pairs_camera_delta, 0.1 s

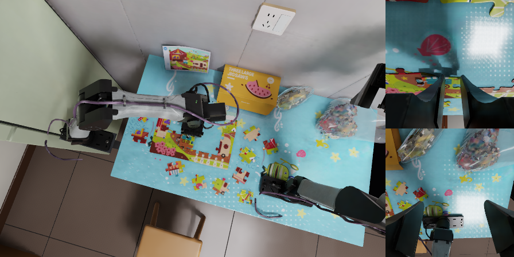R 471 -65 552, 12 -26 96, 96 26 -5, 86. L -2 22 819, 3 18 98, 98 21 -7, 21. Camera 832, 0 -18 -98

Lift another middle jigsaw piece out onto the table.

R: rotation rx=+0.0 ry=-0.1 rz=+0.0 grip=+1 | L: position x=+4 y=-6 z=-27 rotation rx=+0.5 ry=+3.6 rz=-0.7 grip=-5
